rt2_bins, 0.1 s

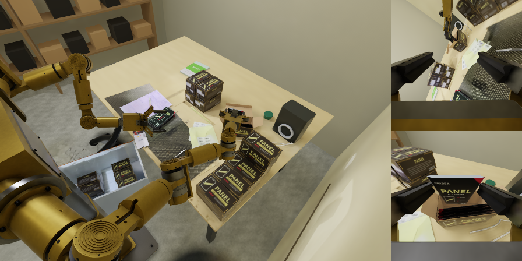R 877 -201 166, 77 44 -46, 49 -87 -1, 87. L 535 -6 192, 86 -41 -30, -46 -36 -82, 90. Camera 133 -643 983, 45 47 -76, 72 -69 0

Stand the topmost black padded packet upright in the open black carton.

0 128 129 123 128 129 128 41 128 128 128 128 128 128 0
